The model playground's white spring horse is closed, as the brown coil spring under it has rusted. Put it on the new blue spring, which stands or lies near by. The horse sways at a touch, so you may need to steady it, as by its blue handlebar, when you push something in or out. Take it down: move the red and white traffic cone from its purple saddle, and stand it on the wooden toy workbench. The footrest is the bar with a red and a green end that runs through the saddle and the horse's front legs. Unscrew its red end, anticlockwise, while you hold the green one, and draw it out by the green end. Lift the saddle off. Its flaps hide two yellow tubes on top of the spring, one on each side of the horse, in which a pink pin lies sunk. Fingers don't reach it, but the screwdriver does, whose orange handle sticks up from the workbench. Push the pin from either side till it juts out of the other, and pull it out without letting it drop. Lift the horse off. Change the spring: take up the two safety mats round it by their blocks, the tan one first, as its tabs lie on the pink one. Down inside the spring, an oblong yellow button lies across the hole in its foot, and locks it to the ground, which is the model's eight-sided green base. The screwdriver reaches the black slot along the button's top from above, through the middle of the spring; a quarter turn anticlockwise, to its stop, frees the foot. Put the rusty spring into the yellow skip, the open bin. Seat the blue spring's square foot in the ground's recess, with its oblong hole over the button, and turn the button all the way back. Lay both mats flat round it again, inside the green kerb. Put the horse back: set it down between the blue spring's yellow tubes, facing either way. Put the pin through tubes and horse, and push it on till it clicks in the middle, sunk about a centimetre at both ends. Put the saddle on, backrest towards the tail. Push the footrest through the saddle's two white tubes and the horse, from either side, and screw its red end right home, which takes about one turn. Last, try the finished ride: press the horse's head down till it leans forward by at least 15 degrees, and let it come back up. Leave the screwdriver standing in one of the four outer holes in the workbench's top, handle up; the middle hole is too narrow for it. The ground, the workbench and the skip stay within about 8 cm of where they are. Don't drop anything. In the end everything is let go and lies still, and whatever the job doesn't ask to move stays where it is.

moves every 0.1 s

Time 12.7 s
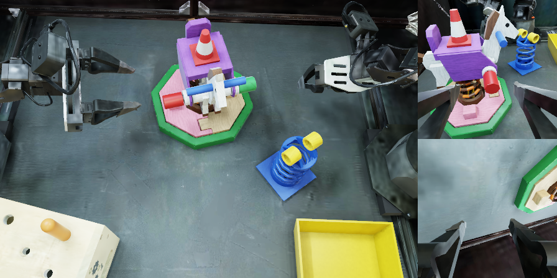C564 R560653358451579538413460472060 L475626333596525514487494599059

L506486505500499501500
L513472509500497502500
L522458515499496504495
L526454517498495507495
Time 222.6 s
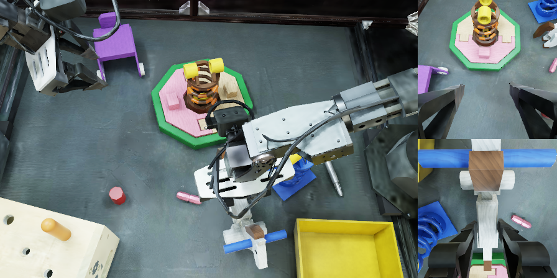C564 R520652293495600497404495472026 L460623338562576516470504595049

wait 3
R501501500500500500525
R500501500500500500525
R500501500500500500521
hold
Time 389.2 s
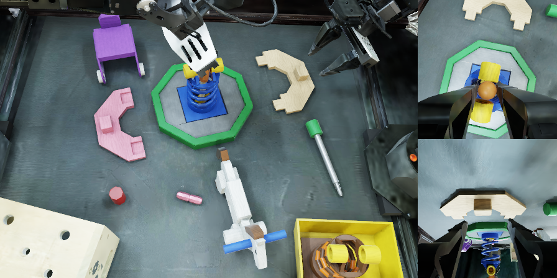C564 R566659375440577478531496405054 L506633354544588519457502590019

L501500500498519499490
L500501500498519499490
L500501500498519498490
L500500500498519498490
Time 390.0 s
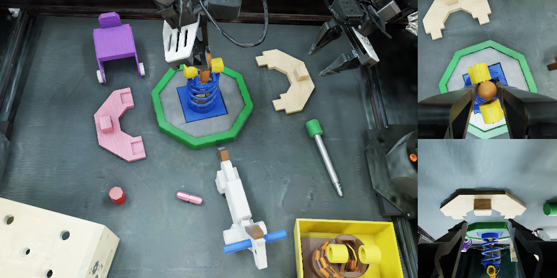C564 R566659375440577478531496405054 L505633352548588496505501600019

L501502502498519500490
L501503502498519500490
L500503502498519500490
L501502502498519500490
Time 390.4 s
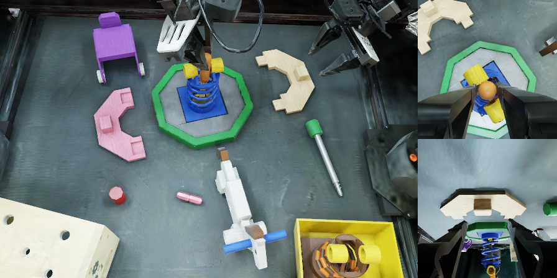C564 R566659375440577478531496405054 L505633352545588483533502594019

L500500500500500500490
L500500500500500500490
hold
hold
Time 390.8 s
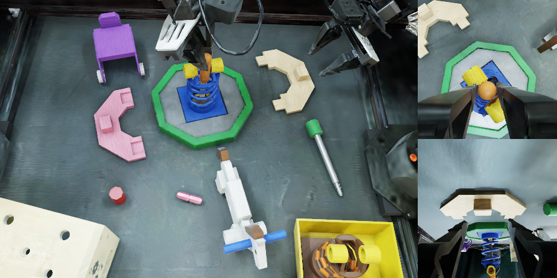C564 R566659375440577478531496405054 L505633351544588482536501593019

hold
hold
hold
hold
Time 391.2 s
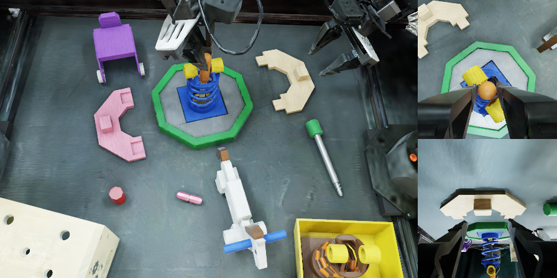C564 R566659375440577478531496405054 L505633352544588481536502593019

hold
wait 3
R494507499500499499500 L501493501500495499490
R489512499 L501488501500490499490
R486517498 L501472500501492499490
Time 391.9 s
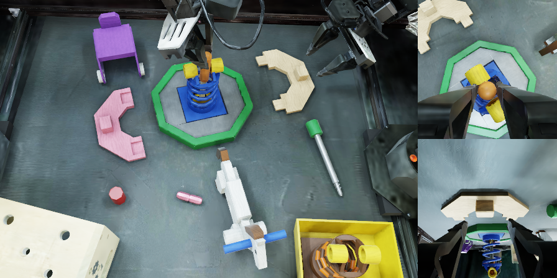C564 R564661375440578479531497405054 L505633353544588483529504596019

R486519496 L501458499502497498490
R491515496 L503459498502500497490
R491515496 L503456496502500496490
R491517496 L502453496501500497490
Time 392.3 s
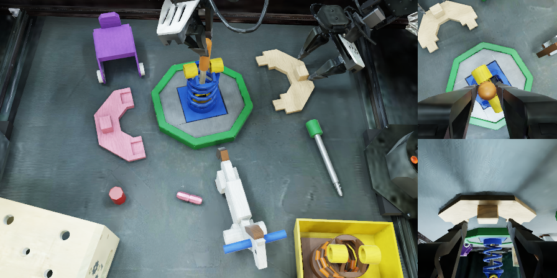C564 R561664375440578479531498405054 L505625353544589485527503596019

R493514495 L501447498501500497490
R496509494 L500446500501499497490
R500506495 L499446500501499497490
R502505495 L499448500
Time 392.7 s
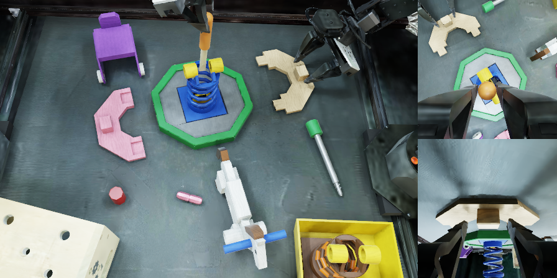C564 R559667375440578479531498405054 L504608354545588486527502596019

R502505495 L498450494
R501504496 L498455490
R501504496 L491470478500499499490
R501504496 L485484466500498499490
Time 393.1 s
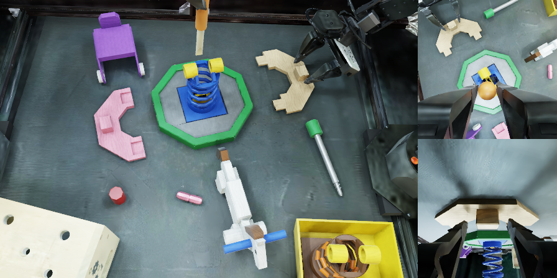C564 R559667375440578479531498405054 L502598353545589487524502597019

R501505496 L482489459500498498490
R501505496 L481491454500499498490
R501504497 L479494455500498498490
R501502498 L478497456500498498490
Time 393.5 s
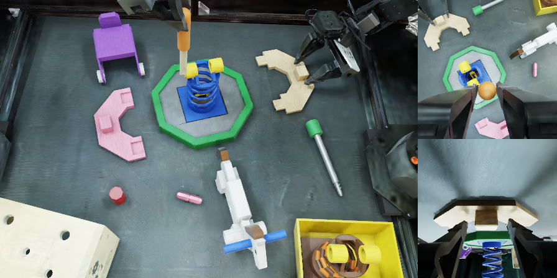C564 R560667374441577478531497405054 L495597340545588488520503598019

R501502498 L484496466
R501502498 L484497466500498499490
R501503497 L480498464500497499490
R501502498 L478497458500498499490
